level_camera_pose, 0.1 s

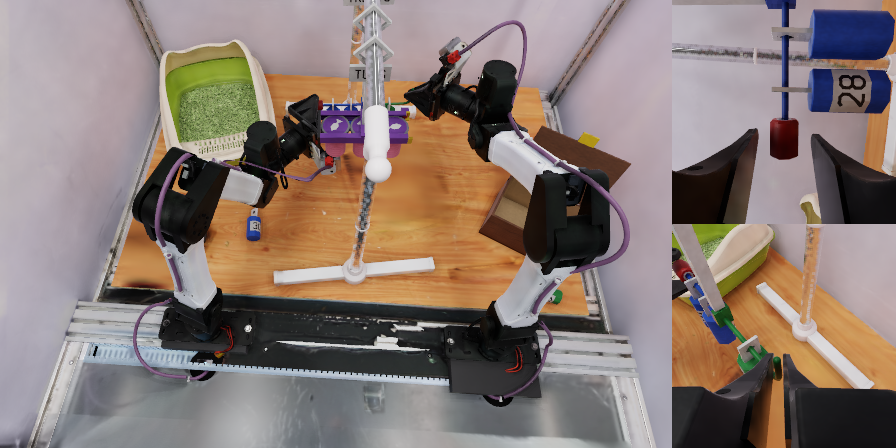R 174 672 671, -76 11 64, 65 -1 76, 6. L -39 711 659, 70 -3 71, 4 100 0, 44. Camera 921, 1 89 46, 100 -1 0
R543668418424511564565499576006 L490678415570497571504600500044

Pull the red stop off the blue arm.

R544668418425511565565499576000 L490678415570497571504600500040
